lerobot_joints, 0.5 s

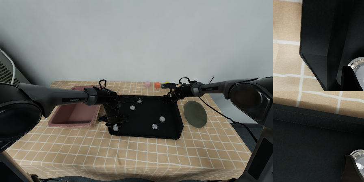R joints 15 115 -65 -17 16 24, 443 -200 24, 48 4 -88, 11 -99 1, 29. L joints -31 107 -61 -2 51 -33, 262 121 25, -5 0 -100, 2 -100 0, 29. Camera -2 13 534, 73 -1 -68, -1 -100 0
{"right_j1.pos": 14.6, "right_j2.pos": 115.0, "right_j3.pos": -65.1, "right_j4.pos": -17.2, "right_j5.pos": 16.4, "right_j6.pos": 24.3, "right_grip.pos": 29, "left_j1.pos": -30.6, "left_j2.pos": 106.9, "left_j3.pos": -61.4, "left_j4.pos": -2.4, "left_j5.pos": 51.1, "left_j6.pos": -33.4, "left_grip.pos": 29}

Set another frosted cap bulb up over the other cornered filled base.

{"right_j1.pos": 13.2, "right_j2.pos": 121.9, "right_j3.pos": -82.3, "right_j4.pos": -3.6, "right_j5.pos": 39.5, "right_j6.pos": 10.3, "right_grip.pos": 24, "left_j1.pos": -37.1, "left_j2.pos": 99.4, "left_j3.pos": -49.0, "left_j4.pos": 11.0, "left_j5.pos": 36.0, "left_j6.pos": -49.8, "left_grip.pos": 24}
